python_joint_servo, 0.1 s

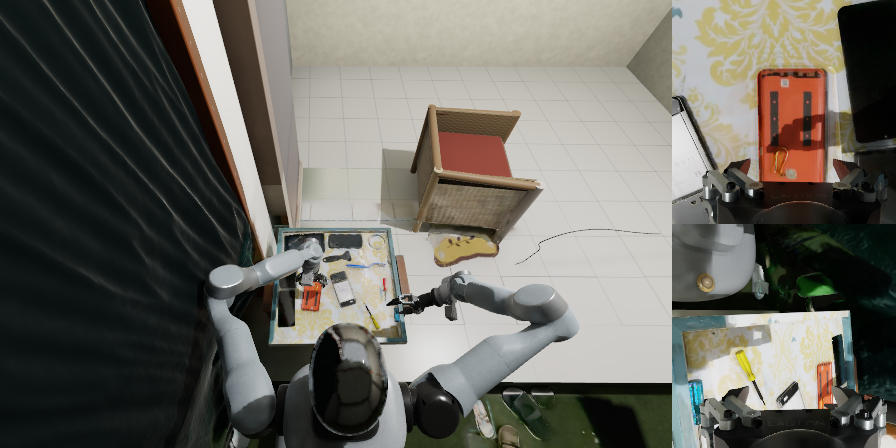R joints -116 -35 37 96 -45 37 37, 368 -218 151, 1 77 -64, 9 64 76, 91. L joints -24 -65 81 -74 25 -40 55, 520 104 29, 0 0 -100, 12 99 0, 91. Camera -81 30 1390, 57 -2 -82, -2 -100 1
right.servo_j([-2.023, -0.613, 0.638, 1.672, -0.780, 0.638, 0.642])
right.gripper.move(0.091)
left.servo_j([-0.415, -1.142, 1.413, -1.283, 0.439, -0.701, 0.955])
left.gripper.move(0.091)

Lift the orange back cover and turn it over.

right.gripper.move(0.092)
left.servo_j([-0.402, -1.148, 1.417, -1.274, 0.452, -0.694, 0.944])
left.gripper.move(0.092)
